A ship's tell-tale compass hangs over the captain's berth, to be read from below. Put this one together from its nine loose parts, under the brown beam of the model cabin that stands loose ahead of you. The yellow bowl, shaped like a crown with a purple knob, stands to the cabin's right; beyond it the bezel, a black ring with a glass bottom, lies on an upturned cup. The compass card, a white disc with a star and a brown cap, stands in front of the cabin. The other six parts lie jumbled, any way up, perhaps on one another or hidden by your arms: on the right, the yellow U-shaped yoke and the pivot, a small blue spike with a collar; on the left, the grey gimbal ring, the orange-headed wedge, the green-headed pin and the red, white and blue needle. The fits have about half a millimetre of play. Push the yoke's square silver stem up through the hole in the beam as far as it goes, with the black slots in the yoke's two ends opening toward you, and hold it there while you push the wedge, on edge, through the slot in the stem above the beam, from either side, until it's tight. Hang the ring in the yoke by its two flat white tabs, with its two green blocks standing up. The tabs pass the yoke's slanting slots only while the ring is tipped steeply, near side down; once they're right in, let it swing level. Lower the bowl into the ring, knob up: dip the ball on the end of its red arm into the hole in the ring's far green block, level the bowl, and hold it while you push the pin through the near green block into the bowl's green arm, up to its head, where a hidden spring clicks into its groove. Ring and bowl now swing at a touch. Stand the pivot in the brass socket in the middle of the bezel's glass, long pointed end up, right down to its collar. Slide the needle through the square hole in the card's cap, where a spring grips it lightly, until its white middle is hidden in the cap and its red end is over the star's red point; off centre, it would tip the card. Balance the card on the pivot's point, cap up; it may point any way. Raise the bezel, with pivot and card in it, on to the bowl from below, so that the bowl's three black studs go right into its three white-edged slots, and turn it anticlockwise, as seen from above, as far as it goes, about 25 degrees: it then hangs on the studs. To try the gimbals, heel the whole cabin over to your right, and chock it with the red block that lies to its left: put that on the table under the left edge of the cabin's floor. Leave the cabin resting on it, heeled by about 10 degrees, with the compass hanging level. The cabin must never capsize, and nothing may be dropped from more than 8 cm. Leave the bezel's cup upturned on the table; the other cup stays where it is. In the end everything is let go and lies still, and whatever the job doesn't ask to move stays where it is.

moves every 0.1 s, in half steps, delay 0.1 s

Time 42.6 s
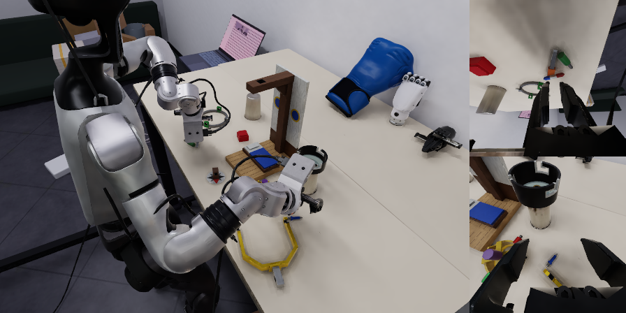C541 R541630368552560561577498436082e479608320 L472634439497590544400501490016e451574444

L509504496520518506500
L509502500515514501500
L510496503510508498500
L511494505506506496500e511488492
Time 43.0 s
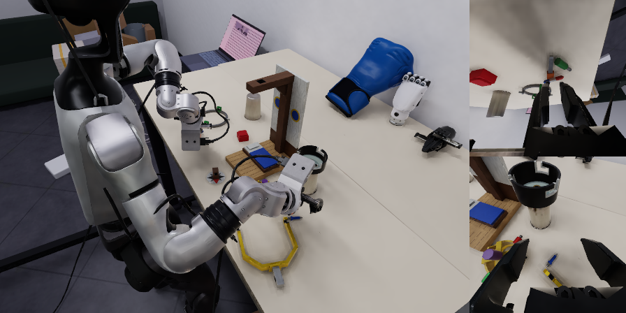C541 R541630368552560561577498436082e479608320 L471635438496586551400497498016e455575440

L513494502506506496500
L505494503504504500500
L505496503
L505494503
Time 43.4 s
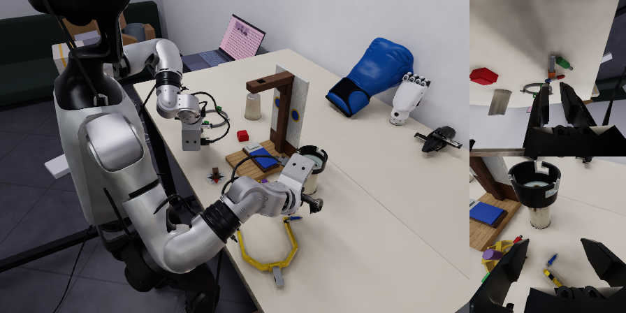C541 R541630368552560561577498436082e479608320 L472635438497585552400498499016e456574439

L504496500
L504498500
hold
hold
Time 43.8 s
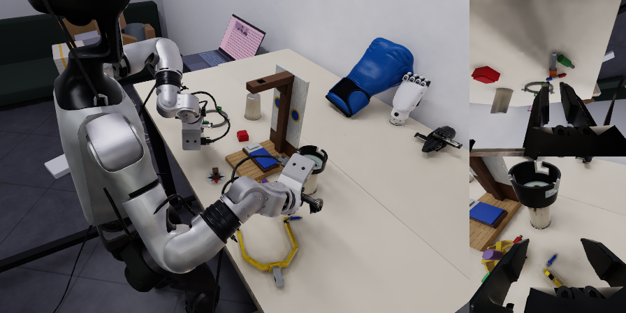C541 R541630368552560561577498436082e479608320 L473634438499585553400498500016e456574439

hold
hold
L497520505501498498500
L495538513
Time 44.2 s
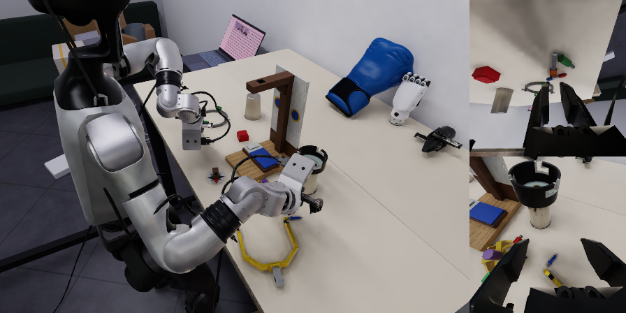C541 R541630368552560561577498436082e479608320 L473635438499585553400499500016e456575439

L492550516
L495550515
L497532510
L497524505
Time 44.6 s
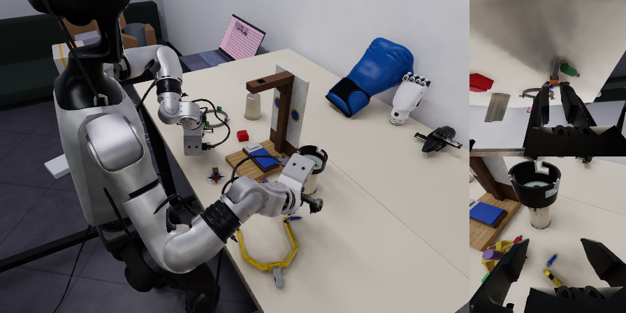C541 R541630368552560561577498436082e479608320 L473641441499585553400499499016e455579439

L496522503
L493520501
L494512499
L495508497497500501483
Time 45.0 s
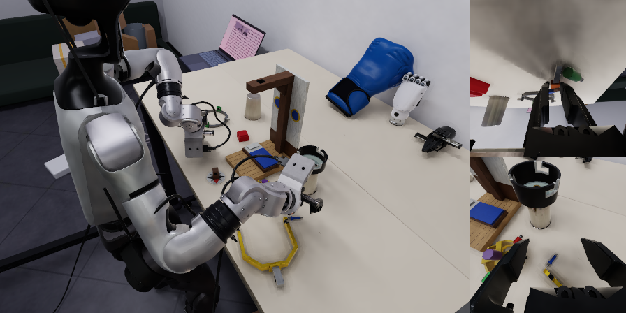C541 R541630368552560561577498436082e479608320 L473644442499584554400500499016e454581440

L493508496497500501483
L493508496
L493508496
L493508496
